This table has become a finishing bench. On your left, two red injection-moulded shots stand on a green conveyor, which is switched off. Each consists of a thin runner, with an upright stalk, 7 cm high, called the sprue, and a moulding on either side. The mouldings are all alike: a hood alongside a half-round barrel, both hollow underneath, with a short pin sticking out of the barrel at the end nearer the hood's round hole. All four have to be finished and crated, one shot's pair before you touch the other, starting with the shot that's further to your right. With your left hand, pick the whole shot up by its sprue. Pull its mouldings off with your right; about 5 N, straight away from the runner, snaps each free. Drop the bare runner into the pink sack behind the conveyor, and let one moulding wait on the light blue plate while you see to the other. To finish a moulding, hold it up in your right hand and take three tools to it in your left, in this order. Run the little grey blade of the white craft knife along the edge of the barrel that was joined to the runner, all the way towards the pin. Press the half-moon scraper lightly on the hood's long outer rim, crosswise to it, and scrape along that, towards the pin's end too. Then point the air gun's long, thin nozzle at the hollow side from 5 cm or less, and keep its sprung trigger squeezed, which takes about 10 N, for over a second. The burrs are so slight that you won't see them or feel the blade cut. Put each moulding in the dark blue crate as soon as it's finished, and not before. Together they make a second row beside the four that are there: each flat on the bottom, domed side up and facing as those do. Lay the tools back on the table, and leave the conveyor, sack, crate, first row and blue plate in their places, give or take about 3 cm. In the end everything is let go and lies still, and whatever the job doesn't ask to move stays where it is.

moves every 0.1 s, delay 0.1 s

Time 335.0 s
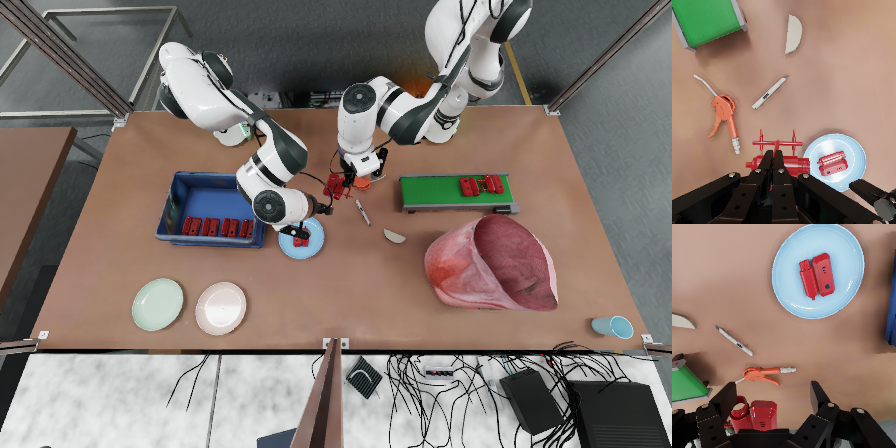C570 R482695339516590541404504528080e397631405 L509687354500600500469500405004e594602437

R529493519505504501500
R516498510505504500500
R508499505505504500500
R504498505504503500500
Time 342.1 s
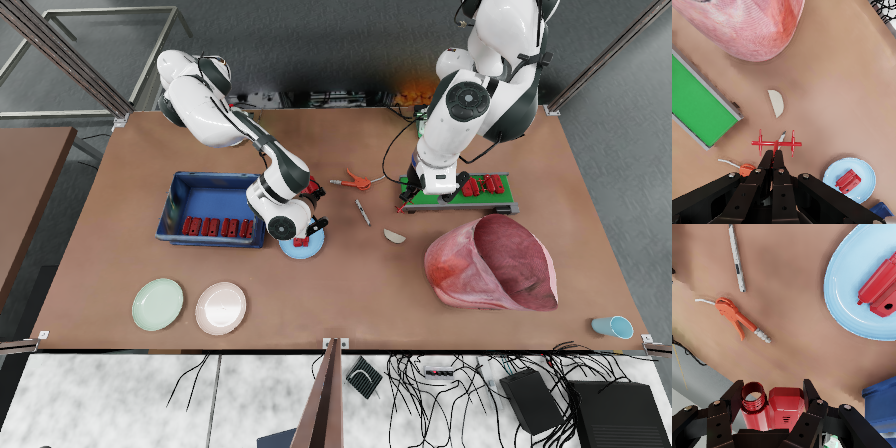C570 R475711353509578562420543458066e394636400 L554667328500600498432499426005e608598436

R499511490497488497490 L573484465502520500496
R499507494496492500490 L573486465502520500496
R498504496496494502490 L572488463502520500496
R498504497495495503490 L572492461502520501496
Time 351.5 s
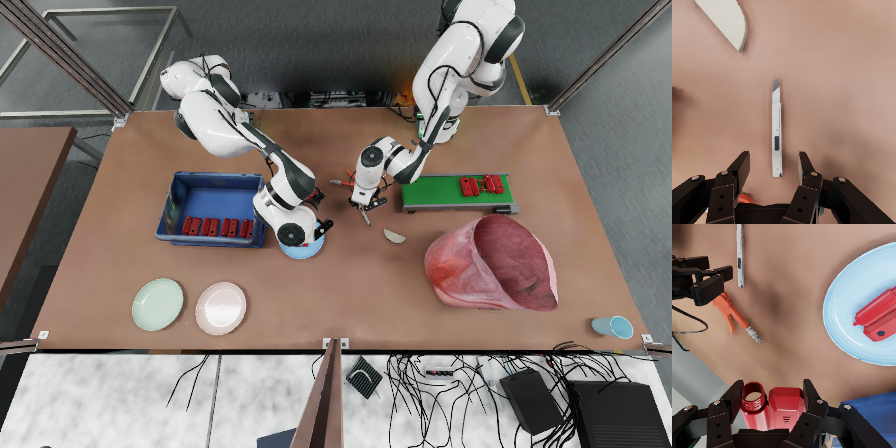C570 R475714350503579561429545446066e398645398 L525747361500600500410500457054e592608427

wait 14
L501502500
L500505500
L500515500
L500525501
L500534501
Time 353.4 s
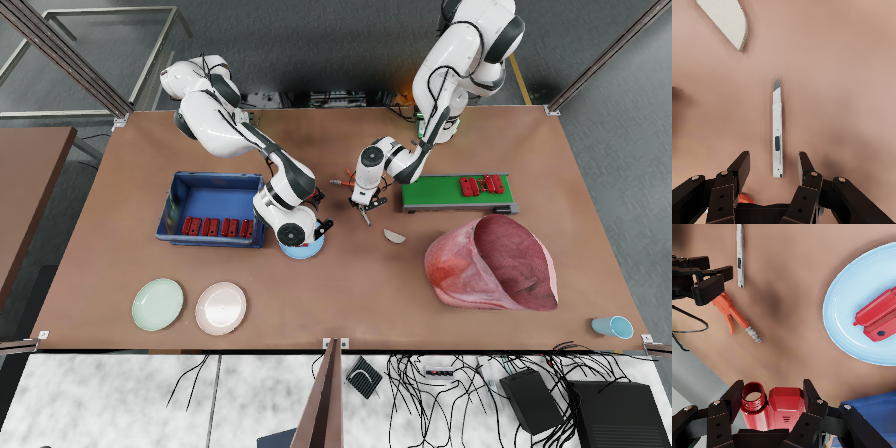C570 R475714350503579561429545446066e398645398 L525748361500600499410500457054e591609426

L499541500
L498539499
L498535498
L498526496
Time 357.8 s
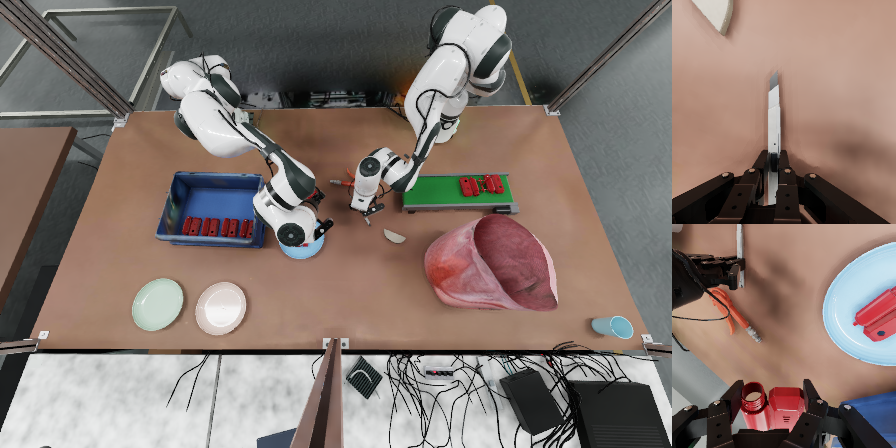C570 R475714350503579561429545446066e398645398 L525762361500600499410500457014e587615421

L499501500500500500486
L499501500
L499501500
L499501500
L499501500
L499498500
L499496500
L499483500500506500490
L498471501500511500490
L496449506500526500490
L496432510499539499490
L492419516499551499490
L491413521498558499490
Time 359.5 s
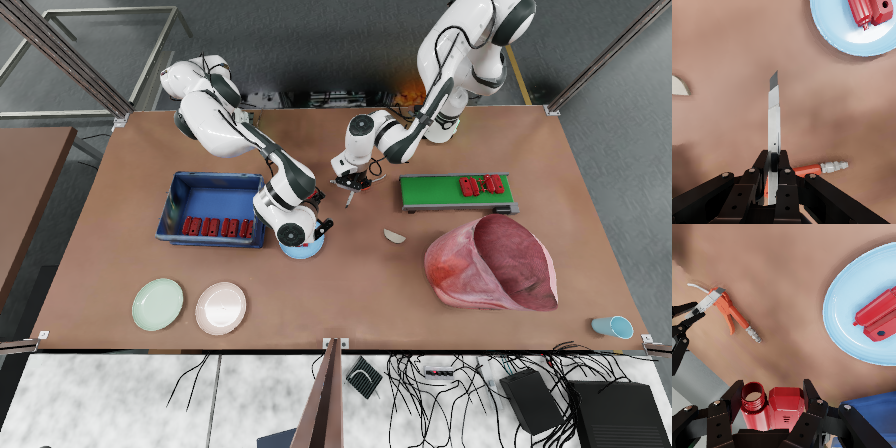C570 R475714350503579561429545446066e398645398 L513724371497600497409499542014e597601436

L468454503499546498490
L468468493500536499490
L474484486500522499490
L479495484501512499490
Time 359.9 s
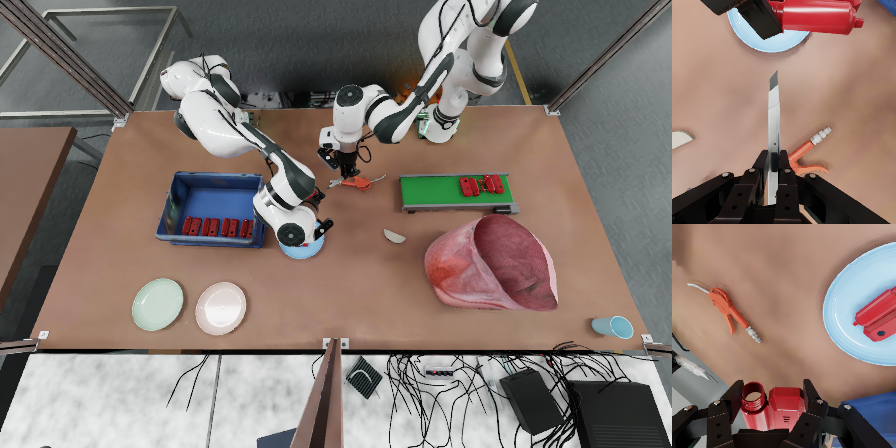C570 R475714350503579561429545446066e398645398 L503708375496600494439502579014e598599440

L483503485502507499490
L486505488503505499490
L489504490502504499490
L491502492502504499490
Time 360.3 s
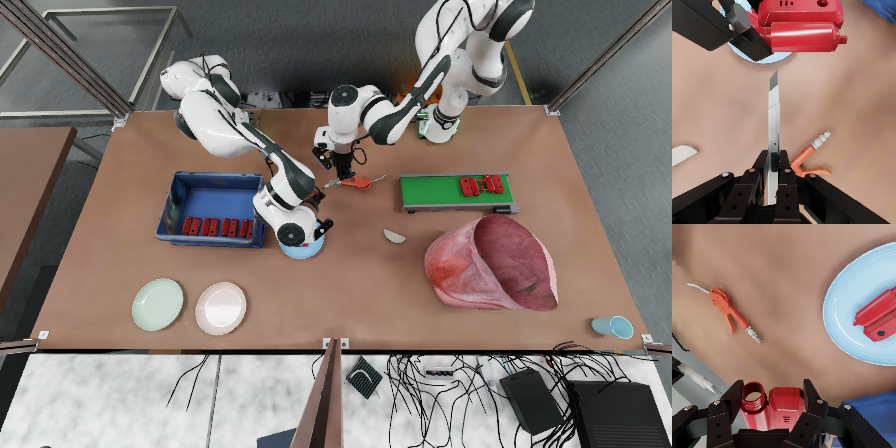C570 R475714350503579561429545446066e398645398 L500709372496600495441502581014e597600438

L493501494502503499490
L494500495502503499490
L495500495502503499490
L495501495502503499490
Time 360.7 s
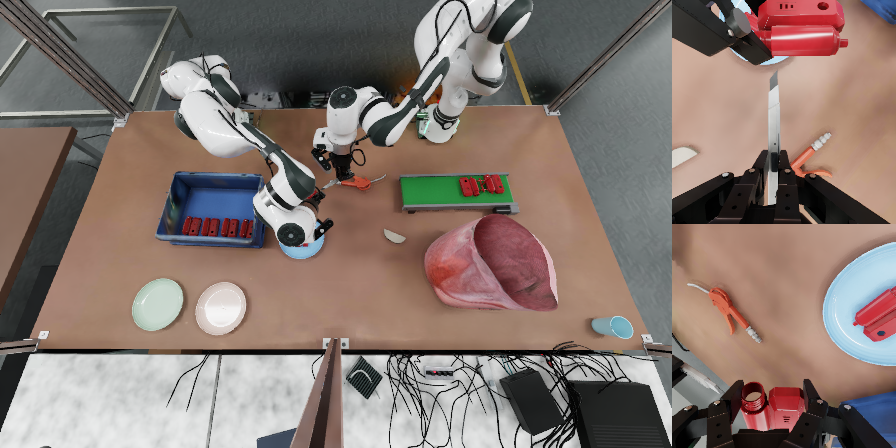C570 R475714350503579561429545446066e398645398 L500709372496600495441502581014e596601437

L495501495501503499490
L496502496
L497502497
hold
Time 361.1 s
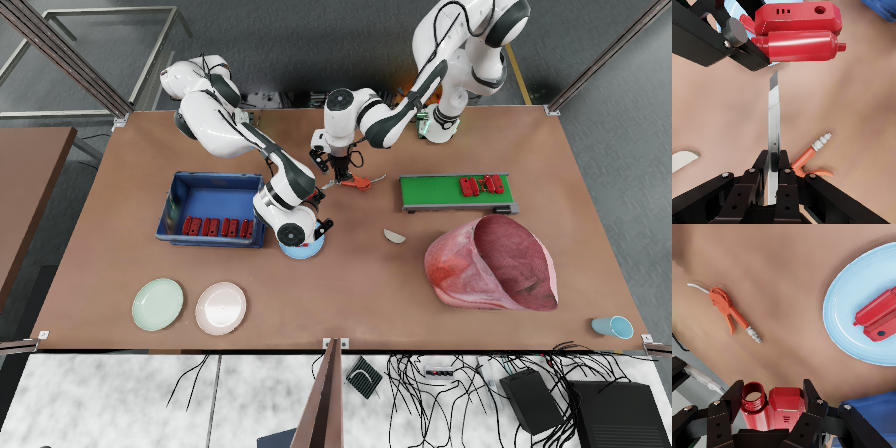C570 R475714350503579561429545446066e398645398 L498709371497600496443502582014e595602436

hold
L502498501
L502498501
L502498501
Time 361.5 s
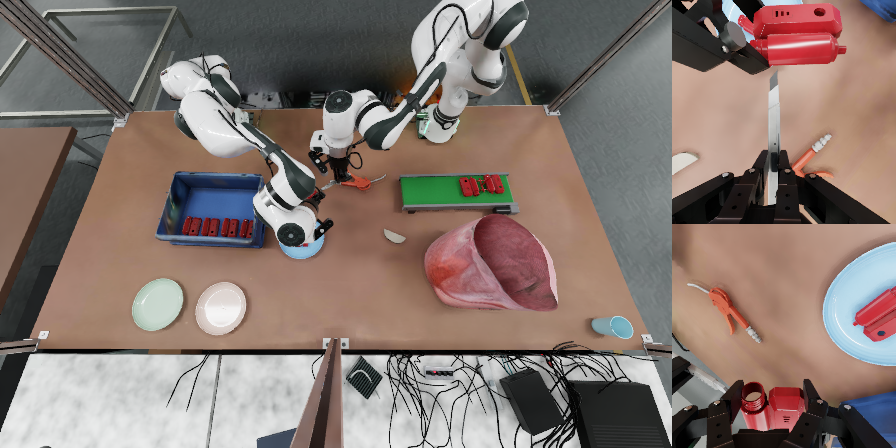C570 R475714350503579561429545446066e398645398 L498709370497600496444501583014e595603435

L502498501
L502498501
L502498501
L502498501
L502498501
L502498501
L502498501
L502498501
L502499501
L502499501
L502500501
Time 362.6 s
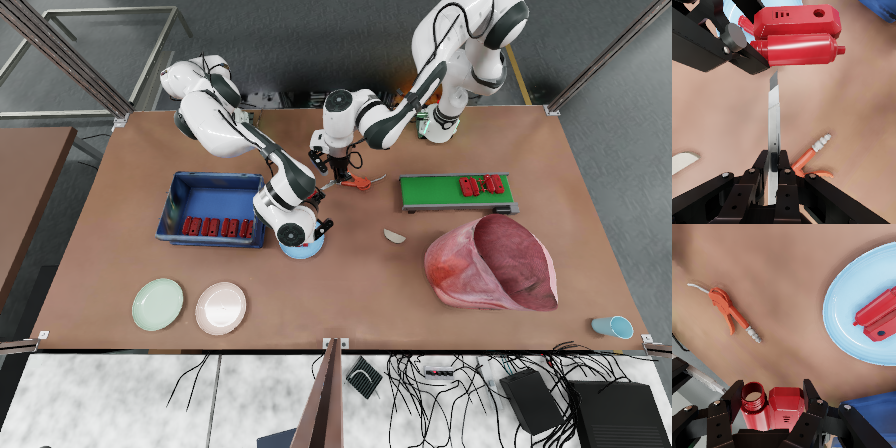C570 R475714350503579561429545446066e398645398 L498709370497600496444502583014e595602435

L502501501
L502502501
L502502501
hold
hold
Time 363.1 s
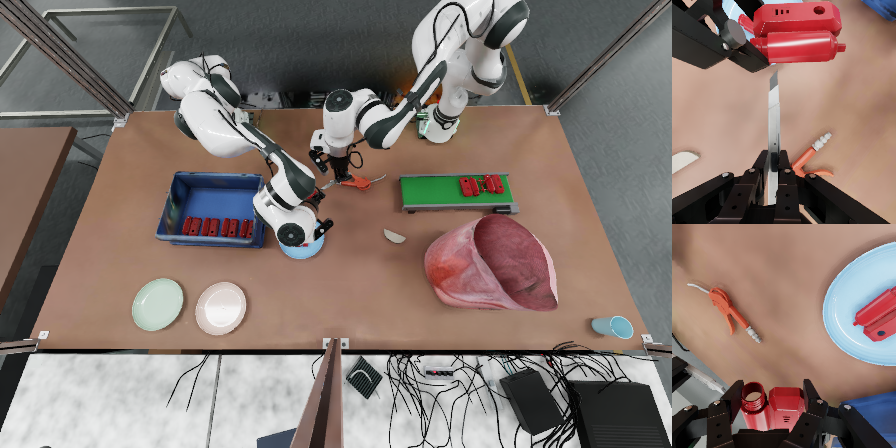C570 R475714350503579561429545446066e398645398 L498709371498600496444502583014e595602435

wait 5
L498500499
L497500498
L494500497500498501490
L492501496
L490501495501497501490
L488501494501497501490
L488501494501497501490
L487502495501497501490
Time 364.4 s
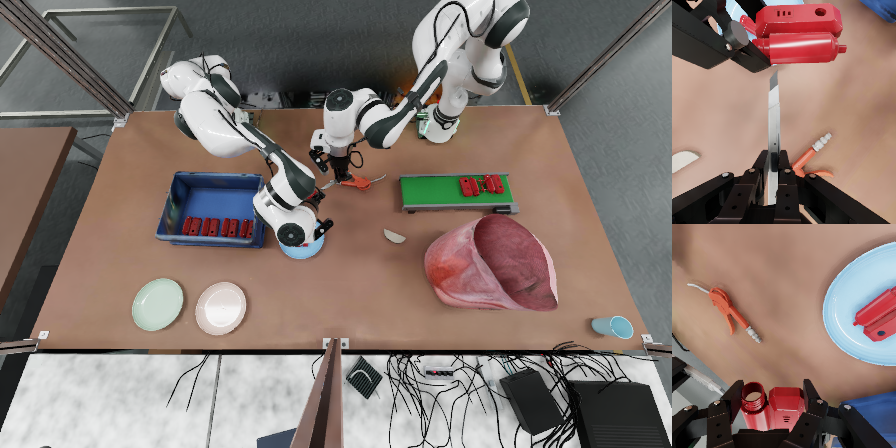C570 R475714350503579561429545446066e398645398 L498708370497600496443502582014e595602436

L487504498
L486505500
L484505503
L482505506
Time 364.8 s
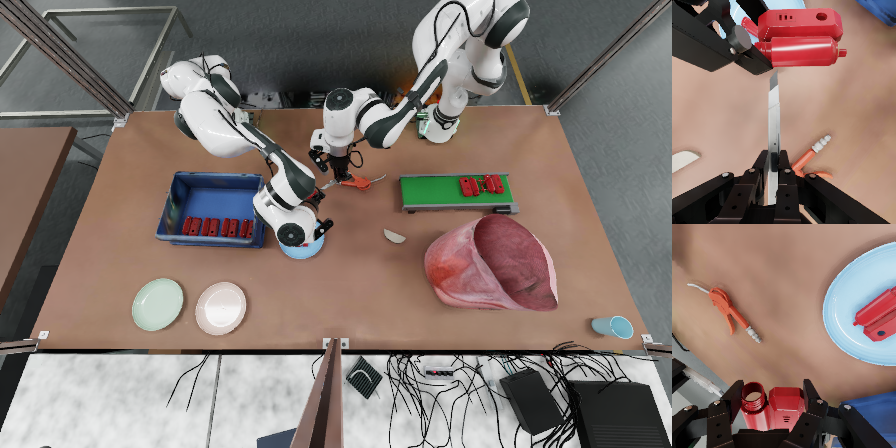C570 R475714350503579561429545446066e398645398 L498708370497600496442502582014e595602436

L481505508
L481505508
L481505508
L482505508
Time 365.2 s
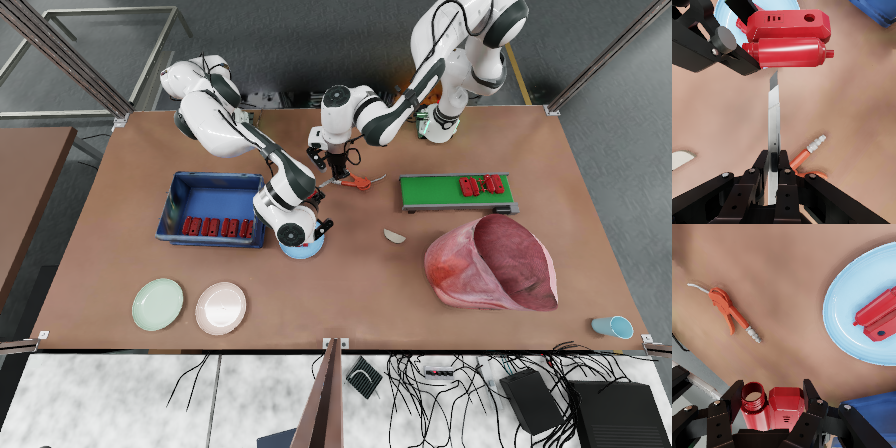C570 R475714350503579561429545446066e398645398 L495708373496600496442501582014e594602436

L482506508
L482506508
L482506508
L482506507
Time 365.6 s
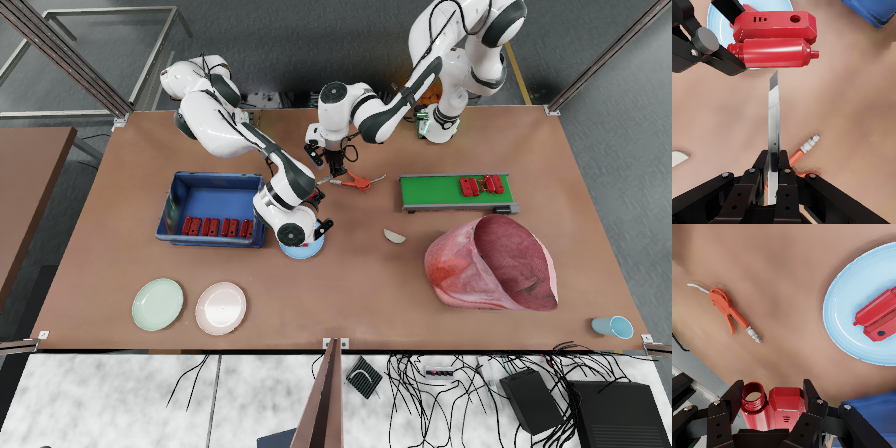C570 R475714350503579561429545446066e398645398 L493708376496600496442501581014e594602437

L482506507
L482506507
L482506507
L482507508
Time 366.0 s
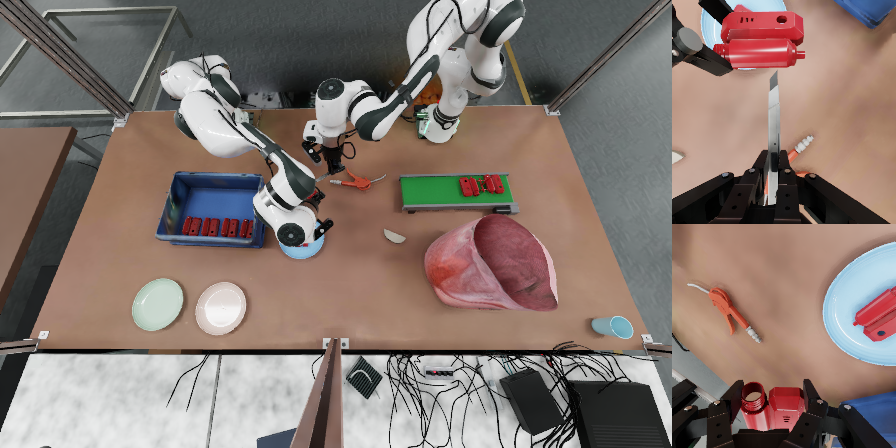C570 R475714350503579561429545446066e398645398 L491708379496600496442501581014e593602437

L485509509
L489511510
L502520507501490500490
L514528505501482500490
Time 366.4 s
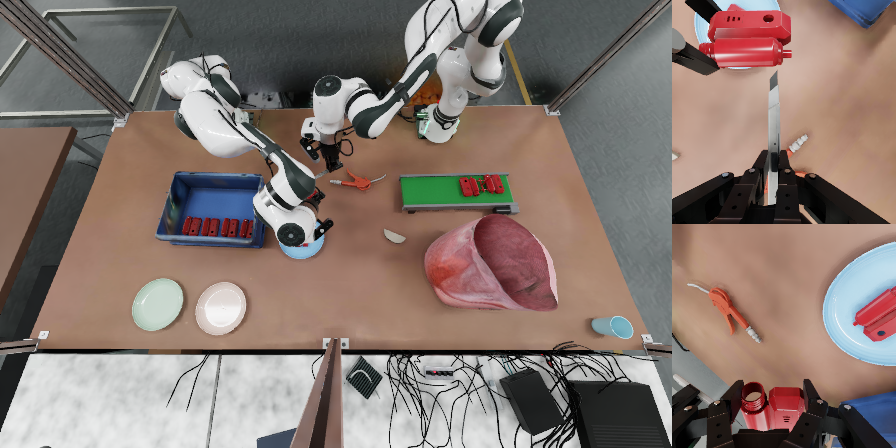C570 R475714350503579561429545446066e398645398 L490708382496600496441501581014e593602438

L529538496502467500490
L541543488502456500490
L547544479502446500490
L547544474503441501490
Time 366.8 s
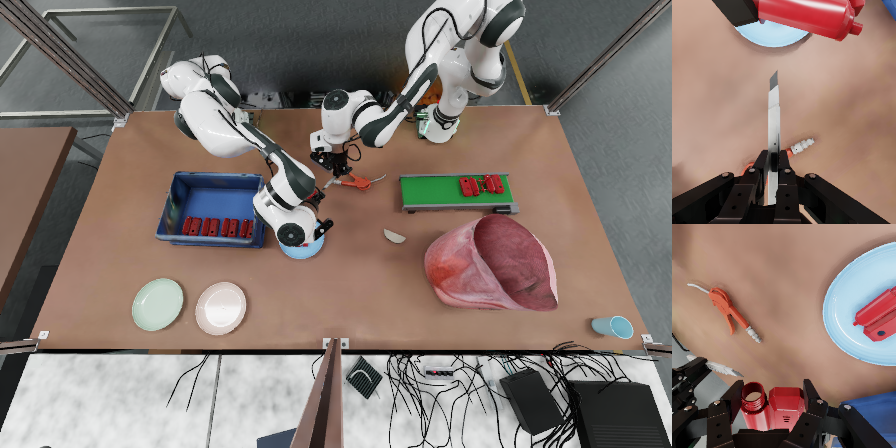C570 R475714350503579561429545446066e398645398 L501721379499600496414501551014e594602437

L544543473503439501490
L540545473504438502490
L534550473504443502490
L529556473504449502490
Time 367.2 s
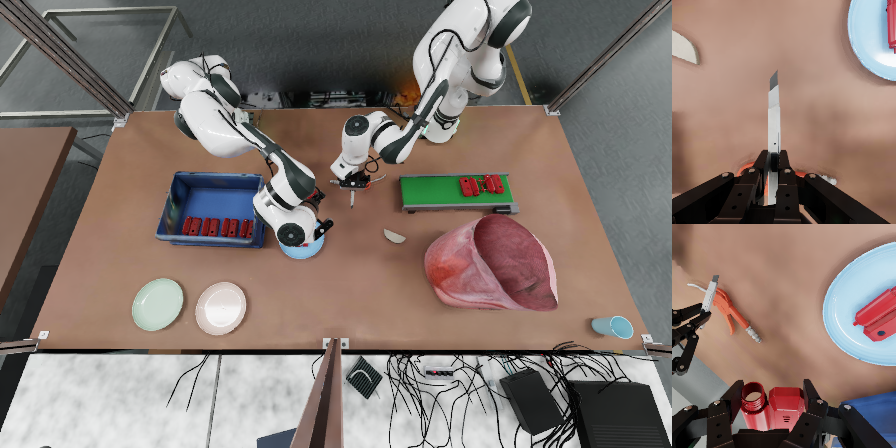C570 R475714350503579561429545446066e398645398 L517733369500600496400500491014e595603433

L521561476504462501490
L515564479503473501490
L505559486503484501490
L499553491502491501490
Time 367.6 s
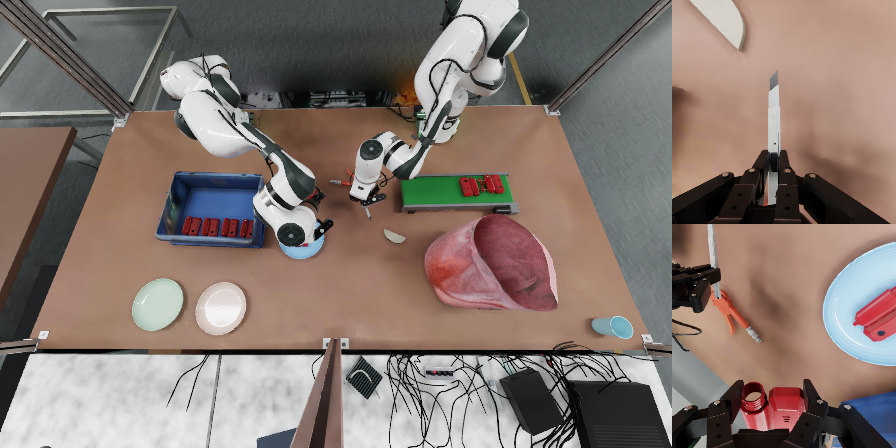C570 R475714350503579561429545446066e398645398 L525747363501600498407500462014e593607428

L494540495502495501490
L492529495502497501490
L491520495501497501490
L490515494
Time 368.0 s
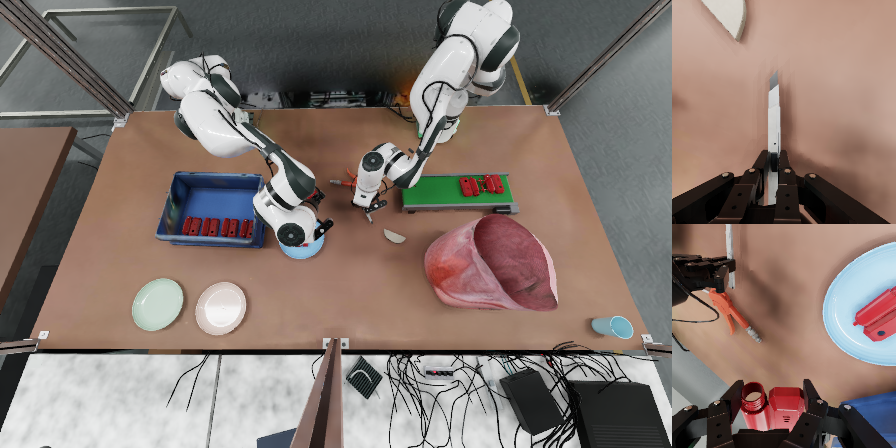C570 R475714350503579561429545446066e398645398 L527758363500600499409500459014e590612423

L491512494
L491511494
L492511495
L492511495
L492511495
L492511495
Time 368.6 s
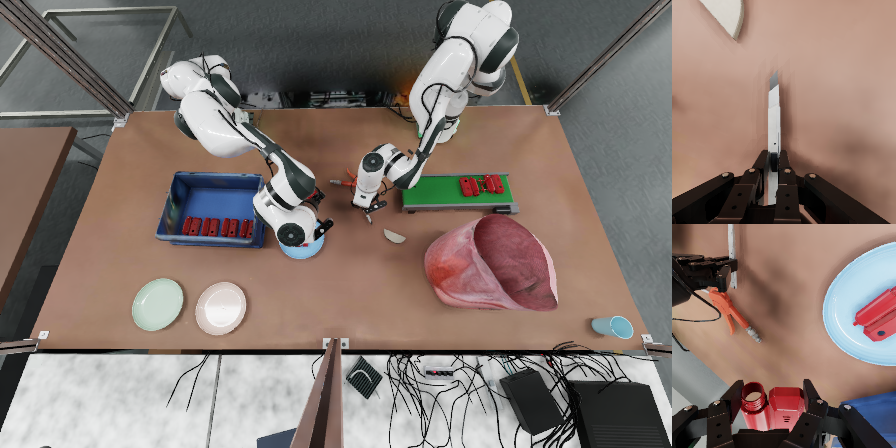C570 R475714350503579561429545446066e398645398 L527758362500600499409499458014e590613422

L492510495
L493508497
L495504499
L497500500
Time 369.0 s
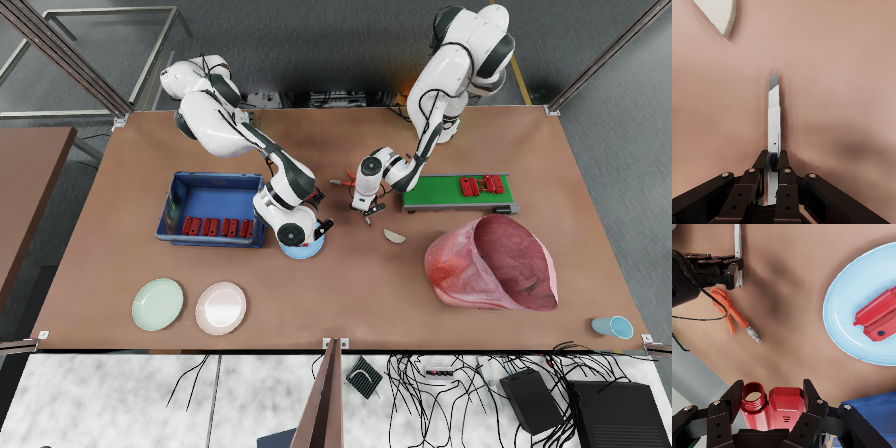C570 R475714350503579561429545446066e398645398 L525761361500600500410500457014e588615421

L499497501
L501496501
L503497502
L503497502
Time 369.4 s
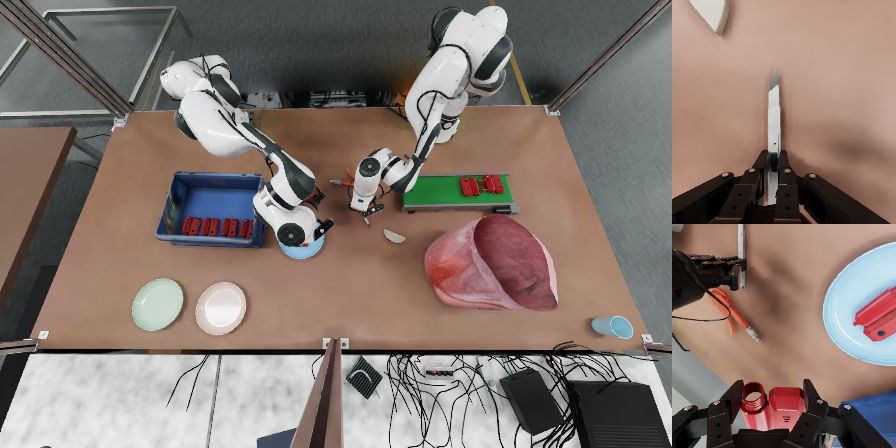C570 R475714350503579561429545446066e398645398 L524762361500600499410499456014e588615420

L503497502
L503497502
L503497502
L503497502
L503497502
L502497502
L502497502
L503498502
L503498503
L502499502
hold
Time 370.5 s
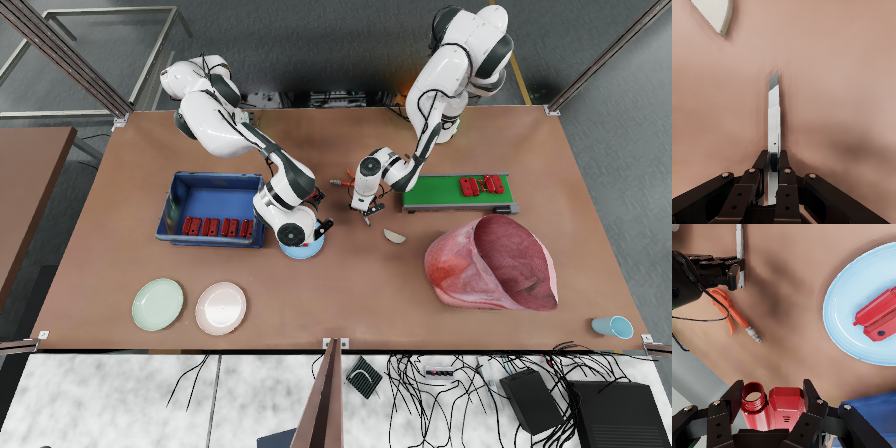C570 R475714350503579561429545446066e398645398 L525761361500600499410499456014e588615421

hold
hold
hold
L500501500500500500540
L500501500500500500540
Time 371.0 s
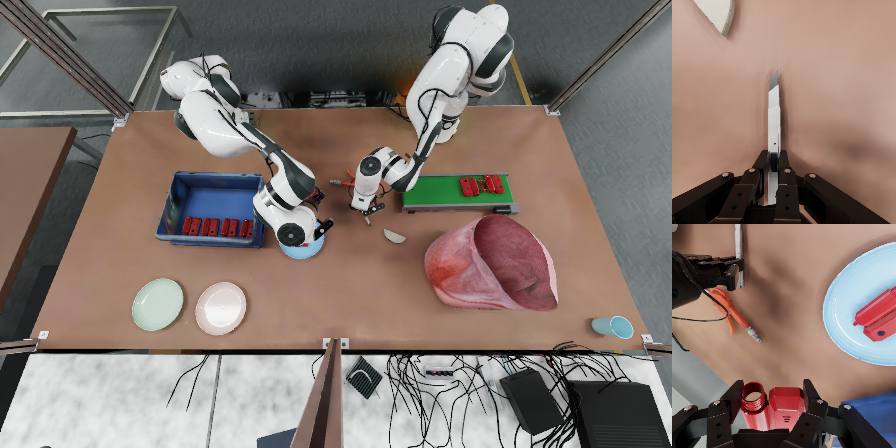C570 R475714350503579561429545446066e398645398 L525761361500600499410499456014e588615421

L500501500500500500540
L500501500500500500530
L500501500500500500517
L500501500500500500505
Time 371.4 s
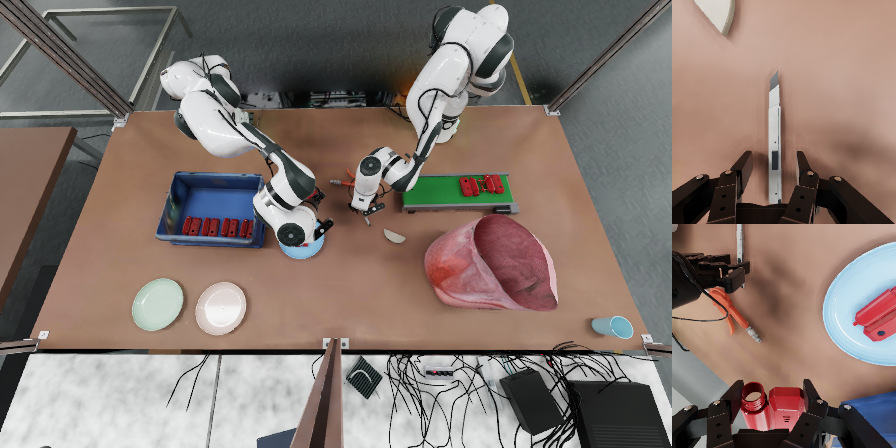C570 R475714350503579561429545446066e398645398 L525761361500600499410499456055e588615421

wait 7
R499499501502503500490 L500497499
R499499501504506501490 L500494499
R497497503511513502490 L503481496500499500500
R495495505517520502490 L506468493500497500500
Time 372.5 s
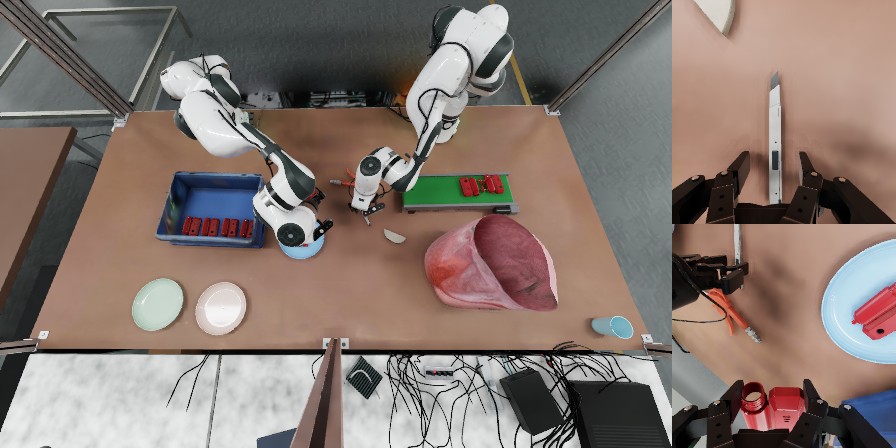C570 R475714350504578562426544449066e397646397 L525760361500600499410499456054e589614422

R492492506525528502490 L519456481500490500500
R490491506529533502490 L530449470500484500500
R488489508532535503490 L546455456500474500500
R490487509532536503490 L555465448500467500500
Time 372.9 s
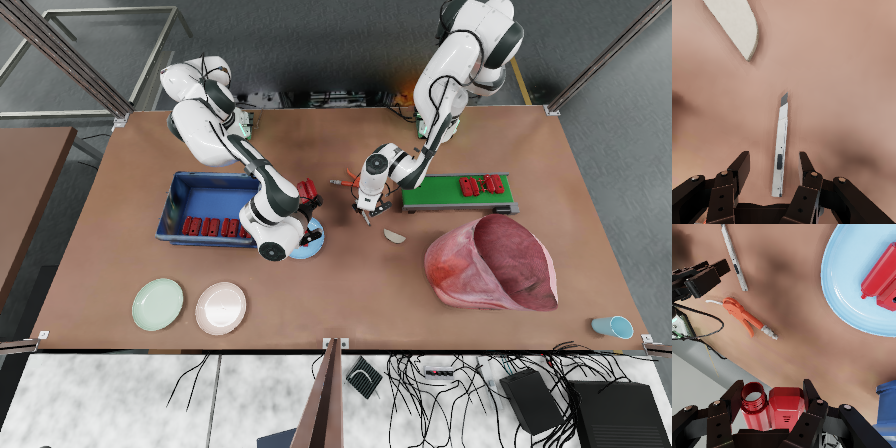C570 R472714351522562575414549486066e390646394 L532748354500600499417499444054e593610424

R493485510531536503490 L560483442501463500514
R493483513530536504490 L559496440501462500514
R492481515530536505490 L549508445501467500514
R491481516530536506490 L539515451501472500500
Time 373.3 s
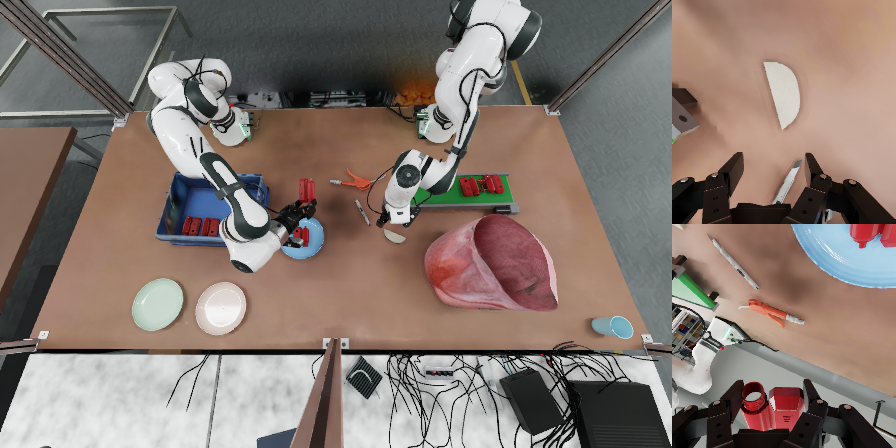C570 R470712351550538578416543533066e378641392 L553742337500600499444499417068e599608423

R490481516530536507490 L521519464501481500500
R489483516530537507490 L508520474501488500500
R489484515527534507490 L498516483501494500500
R489486514525532506490 L494511487
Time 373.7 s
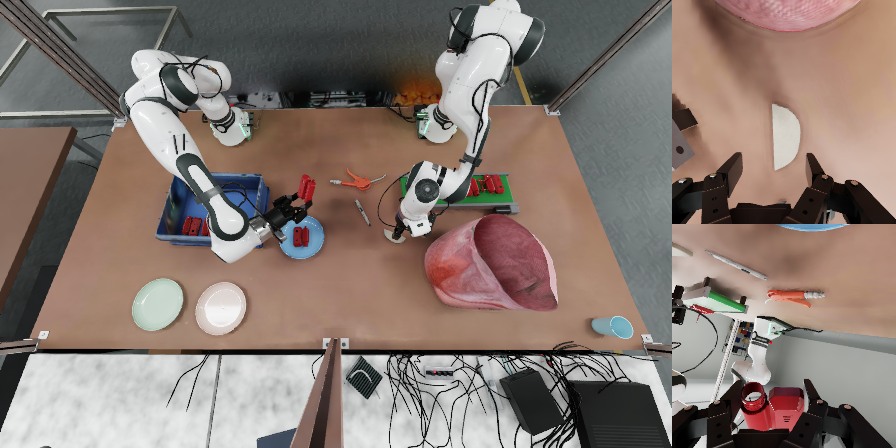C570 R467709353574519565432521570066e369630396 L560746330500600500458500409068e601610419

R492488512518525505490 L494507489
R494489509513518504490 L494505490
R497490506507512503490 L495505491
R500490502504508502490 L496506492
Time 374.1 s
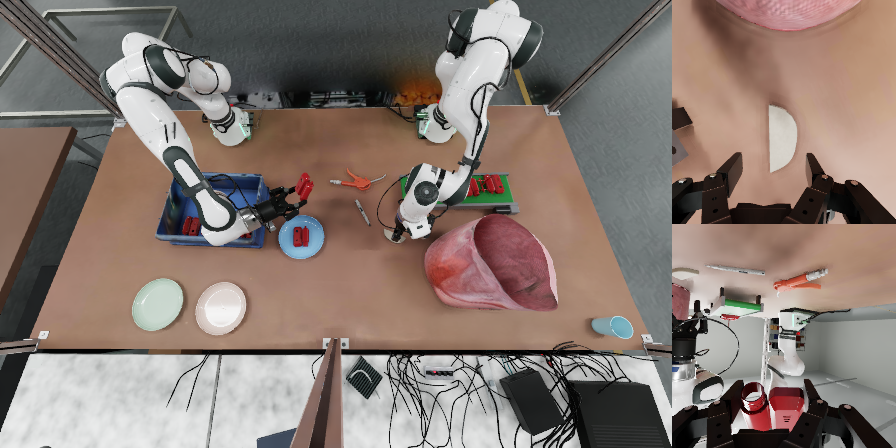C570 R465708356584513553446506584066e365621402 L560746329500600500459500409068e600611418

R502491499502506501490 L497506495
R502491497501504500490 L498504497
R502491496501504500490
R502491496500504500490
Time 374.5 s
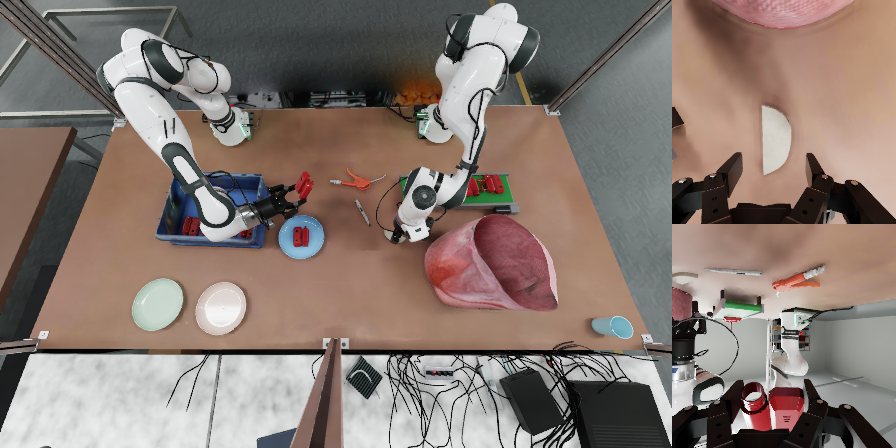C570 R465708357585513552448505585066e364619403 L559748327500600500459500409068e599613416

R501492497500503500490 L500497501
R499494499 L501497502
R499497500 L501498502
L501498502
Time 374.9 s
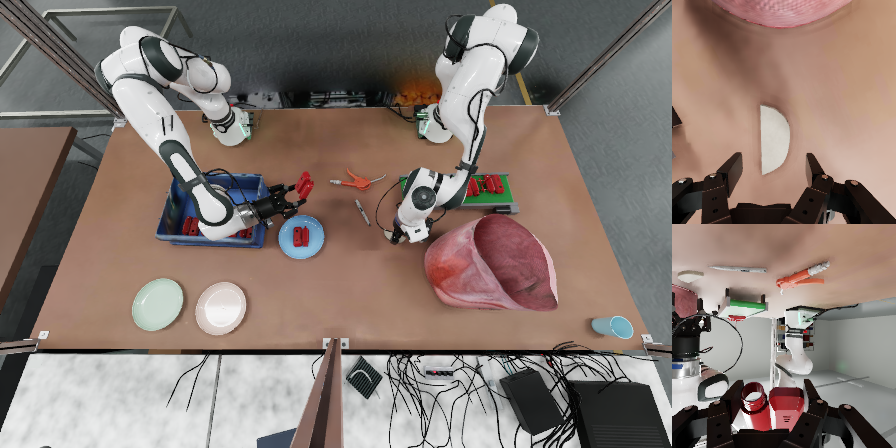C570 R465705356586513549450504586066e364618404 L559748327500600500459500409068e599613416

L501498502
L501498502
L501498502
L501498502
L501498502
L501498502
L501498502
L501498502
L501498502
L501499502
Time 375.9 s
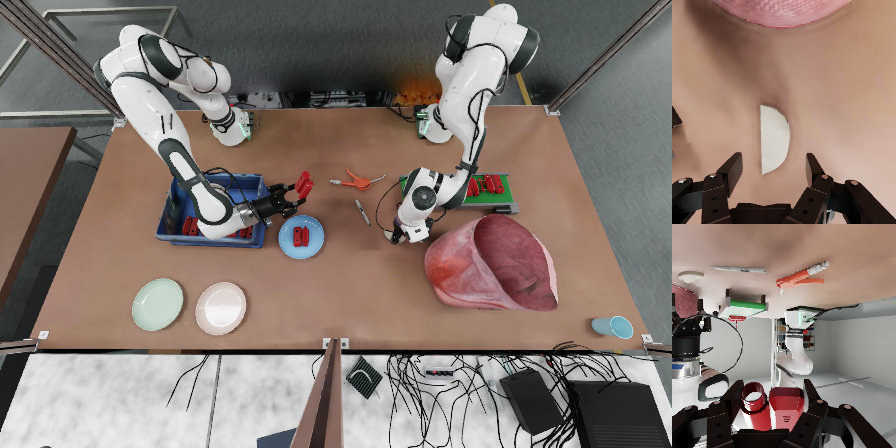C570 R465706356586513549450504587066e364618405 L559748327500600500459500409068e599613416

L501499502
L501500502
hold
hold
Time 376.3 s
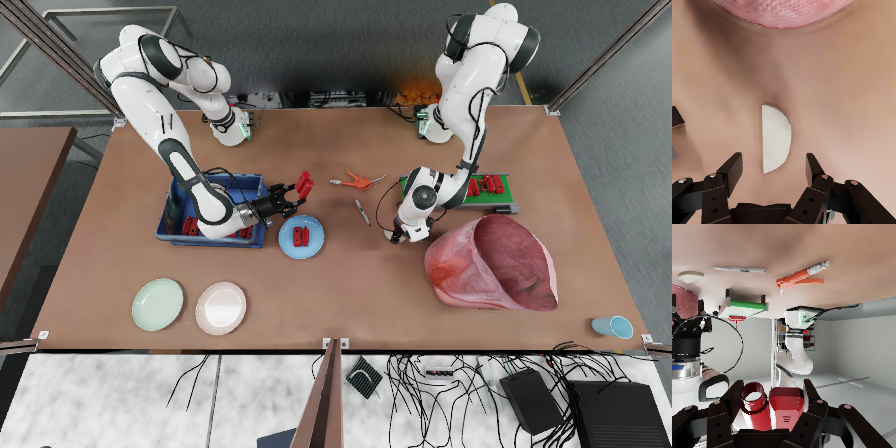C570 R465706356586513549450504587066e364618405 L559747328500600500459500409068e599613416

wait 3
L500503499
L499507499
L499516499
L498525499
L497534497
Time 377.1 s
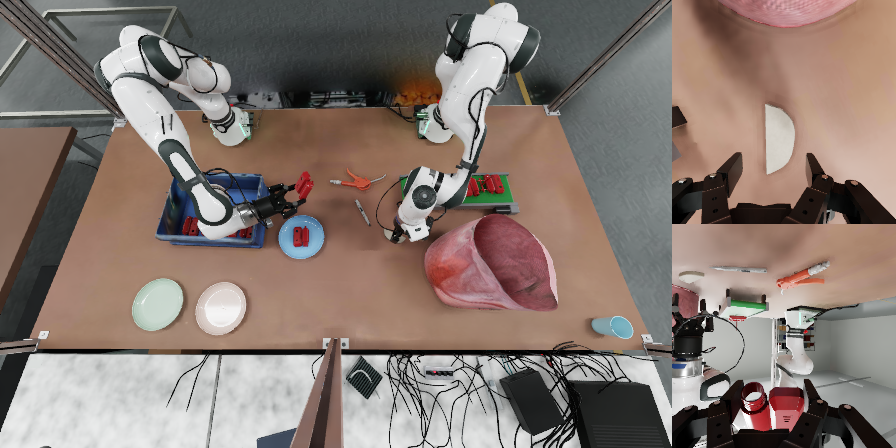C570 R465706356586513549450504587066e364618405 L559749329500600501459501409068e599613416

L496541494
L496541492
L495537491
L495528491
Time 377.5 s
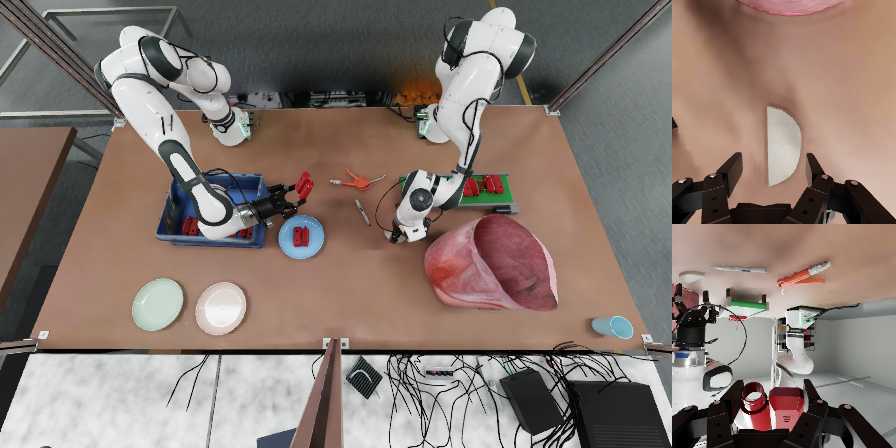C570 R465706356586513549450504587066e364618404 L560757331501600501459502409068e598616414

L495521490
L494514489
L494512488
L494511488
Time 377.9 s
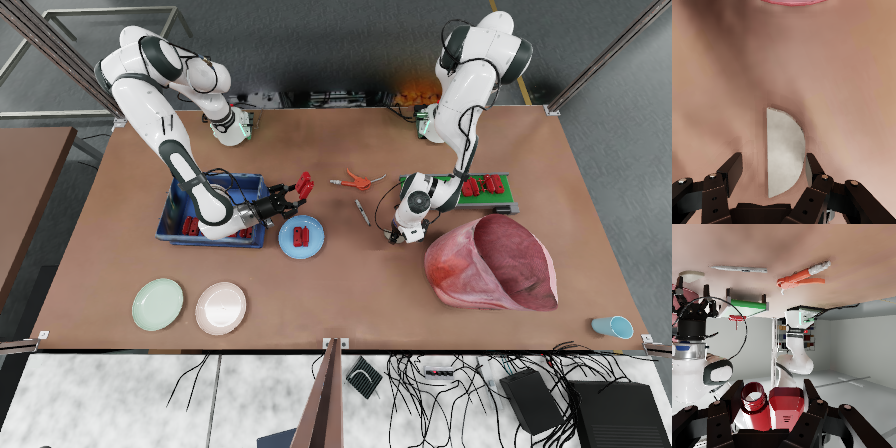C570 R465706356586513549450504587066e364618404 L560760331501600502459502409068e597617412

L495511488
L495511488
L495511488
L495510490
L496508492
L498505495
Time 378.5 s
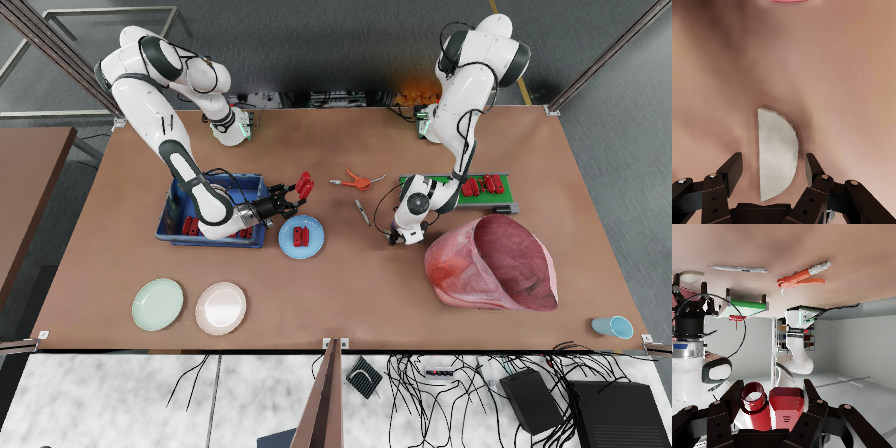C570 R465706356586513549450504587066e364618404 L559762329500600500460500408068e596619411

L499501498
hold
L501497501
L501497502
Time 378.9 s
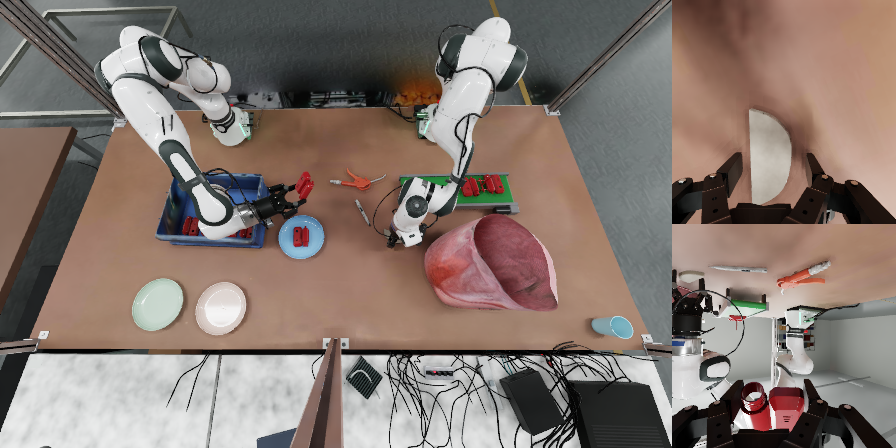C570 R465706356586513549450504587066e364618404 L558763327500600500460500408068e596621410

L501497502
L501497502
L501497502
L501497502
L501497502
L501497502
L501497502
L501497502
L501498503
L502499503
L502500503
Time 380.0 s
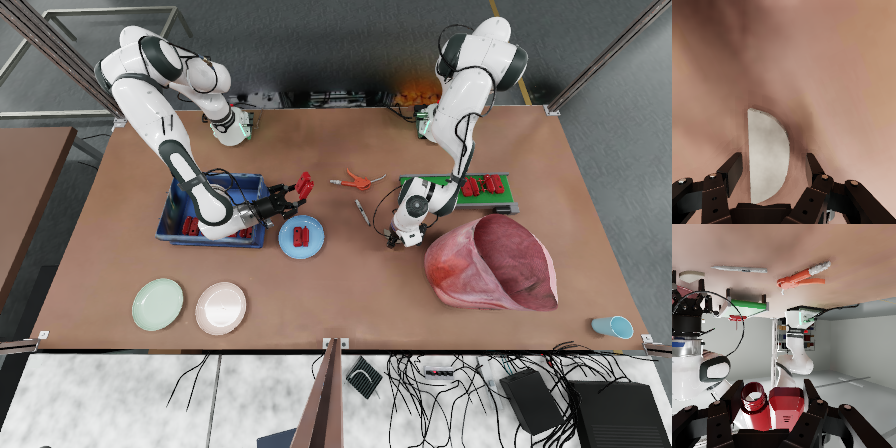C570 R465706356586513549450504587066e364618404 L558763327500600500459500409068e596620410

L502500504
L502500503
L501499502
hold
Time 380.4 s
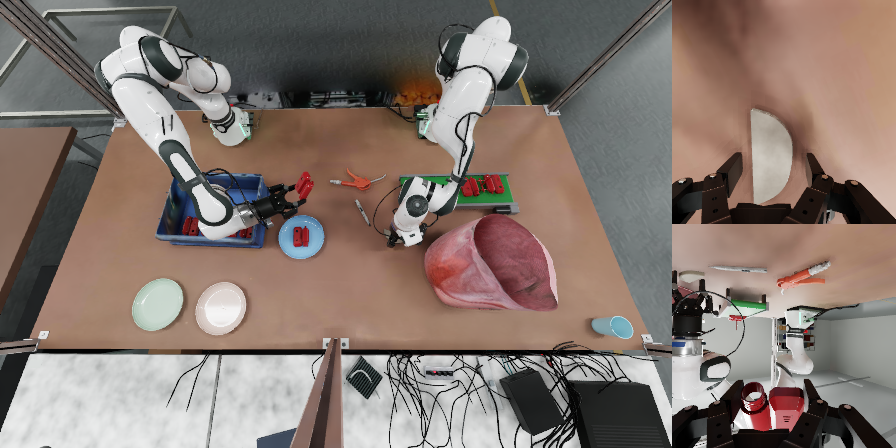C570 R465706356586513549450504587066e364618404 L558763328500600500459500409068e596620410

hold
hold
hold
hold
L500501500500500500460
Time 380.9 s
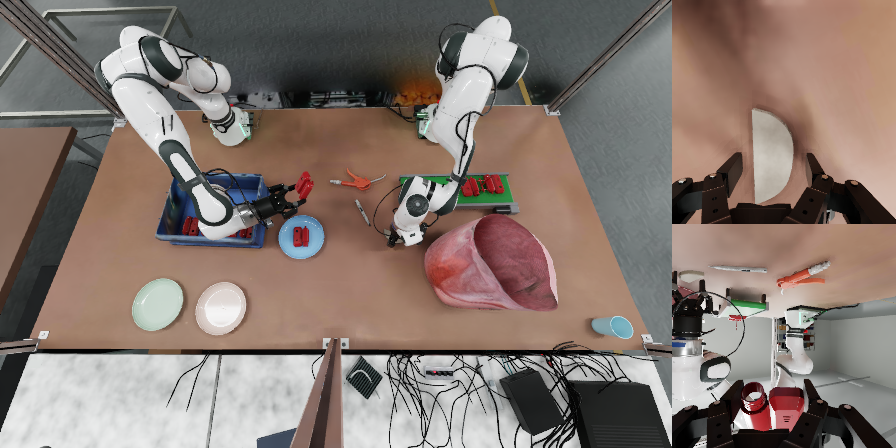C570 R465706356586513549450504587066e364618404 L558762328500600500459500409068e596620410

L500501500500500500460
L500501500500500500460
L500501500500500500460
L500501500500500500460
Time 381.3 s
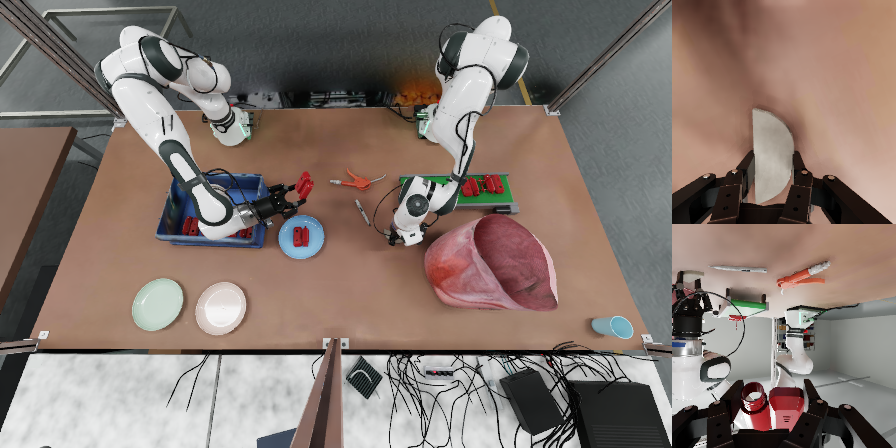C570 R465706356586513549450504587066e364618404 L558762328500600500459500409040e596620410

L500501500500500500460
L500501499500500500460
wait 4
L500498499
L500496499
L497485501499502499490
L493474504498504499490
